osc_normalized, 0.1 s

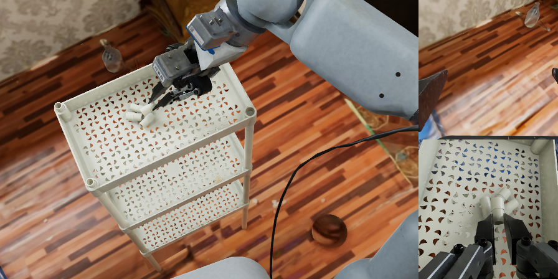R 426 -13 822, 1 66 -75, 94 26 24, 12. L 658 450 382, 74 -32 -59, -37 -93 3, 101. Camera -2 -5 1658, 37 -8 -92, -32 -95 -5

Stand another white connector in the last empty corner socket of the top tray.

[0.040, 0.001, 0.028, -0.012, -0.115, 0.014, 1.00, 0.000, 0.000, 0.000, 0.000, 0.000, 0.000, -1.00]
